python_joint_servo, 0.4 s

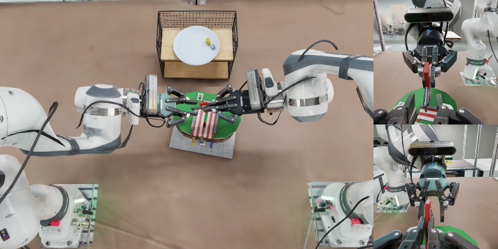R joints 33 -8 14 -148 119 127 -143, 281 -20 292, 1 97 -25, 100 -1 -2, 6. L joints -62 -8 14 -148 -123 134 148, 281 26 280, 2 -96 -27, -100 -3 1, 31. Camera -41 28 1065, 32 2 -95, -1 -100 -3
right.servo_j([0.579, -0.142, 0.238, -2.586, 2.081, 2.221, -2.500])
right.gripper.move(0.006)
left.servo_j([-1.086, -0.144, 0.239, -2.589, -2.145, 2.337, 2.578])
left.gripper.move(0.031)

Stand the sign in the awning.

right.gripper.move(0.000)
left.servo_j([-1.013, -0.353, 0.300, -2.744, -1.963, 2.334, 2.505])
